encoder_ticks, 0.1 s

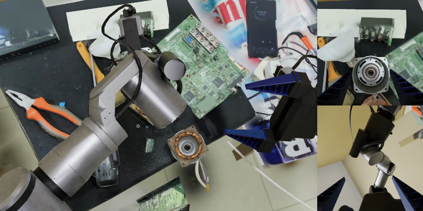R joints -25 -31 16 -56 -144 91 -79, 343 -84 248, 12 96 24, -55 27 -79, 103. L joints -50 16 -43 -68 15 72 31, 503 85 28, 48 7 -87, 14 -99 0, 81. Camera 185 59 1022, 22 -1 -98, -6 -100 0
1761,1694,2230,1405,409,3081,1147,103,1484,2235,1561,1269,2220,2873,2401,81

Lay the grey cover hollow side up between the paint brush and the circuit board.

1761,1694,2230,1405,409,3081,1147,103,1484,2235,1560,1269,2220,2872,2401,46
